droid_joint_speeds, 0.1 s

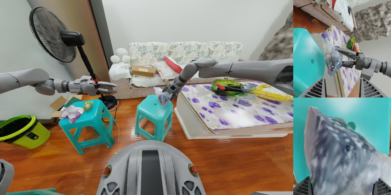R joints 47 -58 -106 -102 -8 -1 53, 636 -171 534, 41 21 -89, 60 67 43, 95. L joints -42 75 105 -68 -107 64 -64, 530 237 677, 27 -93 -24, -18 -29 94, 52. Base. Camera 41 21 982, 79 -1 -62, -1 -100 0

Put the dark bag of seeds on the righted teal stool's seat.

[-0.02, 0.04, 0.00, -0.26, -0.03, -0.06, -0.05, 0.54, 0.00, 0.00, 0.00, 0.00, 0.00, 0.00, 0.00, 0.55, 0.000, 0.000, 0.00]
